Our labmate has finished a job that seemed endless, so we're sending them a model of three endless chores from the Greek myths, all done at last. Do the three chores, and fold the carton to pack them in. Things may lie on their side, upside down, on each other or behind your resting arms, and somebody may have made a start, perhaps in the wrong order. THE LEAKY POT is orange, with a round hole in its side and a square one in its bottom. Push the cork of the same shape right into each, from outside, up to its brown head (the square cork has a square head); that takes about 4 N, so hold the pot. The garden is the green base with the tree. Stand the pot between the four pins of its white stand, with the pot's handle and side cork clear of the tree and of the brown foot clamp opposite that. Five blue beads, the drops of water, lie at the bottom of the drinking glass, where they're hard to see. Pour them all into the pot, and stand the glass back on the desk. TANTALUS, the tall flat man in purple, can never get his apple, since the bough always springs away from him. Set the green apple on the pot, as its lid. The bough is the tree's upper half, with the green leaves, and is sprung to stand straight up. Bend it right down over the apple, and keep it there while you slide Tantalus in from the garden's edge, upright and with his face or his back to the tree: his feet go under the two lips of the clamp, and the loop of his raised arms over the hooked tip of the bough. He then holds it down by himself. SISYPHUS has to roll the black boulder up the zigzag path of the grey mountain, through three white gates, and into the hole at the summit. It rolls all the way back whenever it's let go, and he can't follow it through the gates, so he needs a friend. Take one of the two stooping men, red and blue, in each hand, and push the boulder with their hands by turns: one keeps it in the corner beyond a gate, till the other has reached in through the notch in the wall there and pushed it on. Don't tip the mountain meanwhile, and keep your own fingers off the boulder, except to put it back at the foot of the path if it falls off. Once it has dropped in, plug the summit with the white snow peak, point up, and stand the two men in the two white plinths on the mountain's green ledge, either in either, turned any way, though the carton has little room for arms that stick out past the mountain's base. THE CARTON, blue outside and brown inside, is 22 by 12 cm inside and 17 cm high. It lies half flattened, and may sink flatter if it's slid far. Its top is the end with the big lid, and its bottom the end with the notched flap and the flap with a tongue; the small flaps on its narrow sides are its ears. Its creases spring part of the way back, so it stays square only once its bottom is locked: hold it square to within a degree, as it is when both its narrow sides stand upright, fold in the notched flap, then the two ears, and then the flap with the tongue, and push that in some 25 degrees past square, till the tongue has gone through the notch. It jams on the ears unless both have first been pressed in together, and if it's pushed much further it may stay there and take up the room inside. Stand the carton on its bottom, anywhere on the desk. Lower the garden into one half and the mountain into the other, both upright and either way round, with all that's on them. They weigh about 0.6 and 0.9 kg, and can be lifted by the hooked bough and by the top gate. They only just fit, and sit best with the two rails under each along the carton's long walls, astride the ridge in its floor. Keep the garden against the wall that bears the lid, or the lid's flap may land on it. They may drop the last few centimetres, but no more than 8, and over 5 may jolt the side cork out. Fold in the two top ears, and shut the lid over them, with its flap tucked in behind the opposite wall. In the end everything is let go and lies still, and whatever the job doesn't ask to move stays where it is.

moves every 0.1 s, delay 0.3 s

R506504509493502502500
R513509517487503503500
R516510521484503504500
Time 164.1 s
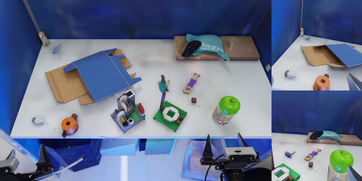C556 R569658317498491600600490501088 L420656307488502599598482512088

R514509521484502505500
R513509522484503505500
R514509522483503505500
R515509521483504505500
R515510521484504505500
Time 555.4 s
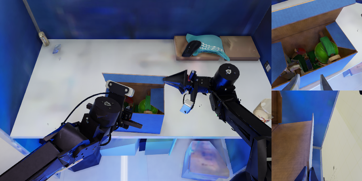C556 R523642358401499512498403477003 L493646336535557574591499458024

R499510494521502497498 L498504500
R499510494522502497498 L498503499
R500510495521503497498 L498503499
R500509496521503497498 L499503499
R500508497522504497498 L499503499
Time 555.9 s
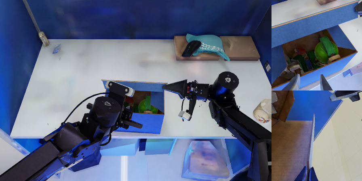C556 R523646353401499512494418444003 L493646336535557574591499458024

R500508497523504497498 L498503499
R500508498524505497498 L498503500
R500507499525505498498 L498503500
R500507499525505498498 L498503499
R500507499526505498498 L498503499
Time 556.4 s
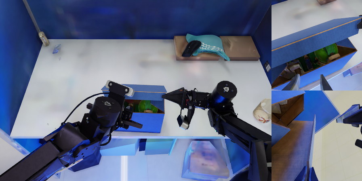C556 R522653348401499510492439421003 L493646336535557574591499458024

R500506499526505497498 L498503499
R500507500526505497498 L499511507
R500508499526504498498 L500518514
R500507500524503498498 L501523518
R500506500522503498498 L503523518
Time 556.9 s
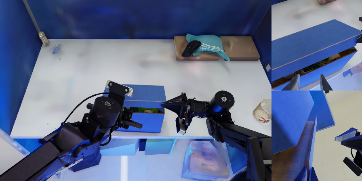C556 R522659345401499511490463408003 L493646336535557574591499458024

R500503501518503499498 L503519517
R500501501515503499498 L502517515
R500499502512503500498 L501514512
R501497503510502500498 L501510507
R501496503509502500498 L501509505
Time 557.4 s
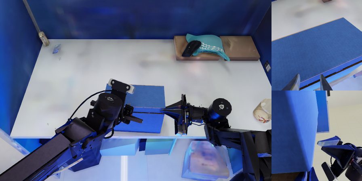C556 R522666343401498513488490401003 L494655345534557574591499459024

R500497502508502500498 L501509505
R500498502507502500498 L500510505
R501499502507502500498 L500509505
R500500501507502500497 L500509505
R500501501506502500498 L500509505
